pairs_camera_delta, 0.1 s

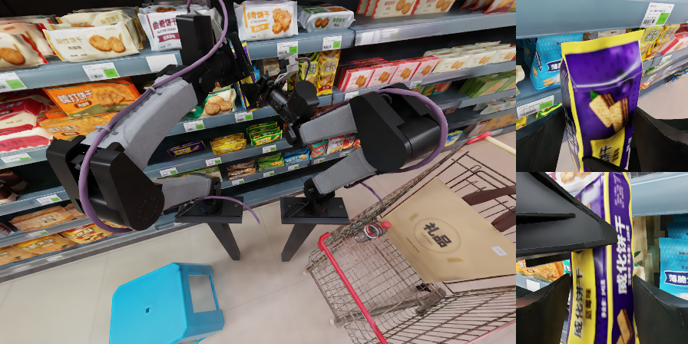R -27 -283 542, -66 -74 9, 62 -49 61, 56. L -50 -317 526, 36 -65 67, 86 -6 -51, 62. Camera 441, -1 -61 -79

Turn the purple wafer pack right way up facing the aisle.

R: position x=+0 y=+0 z=+0 grip=-4 | L: grip=-7
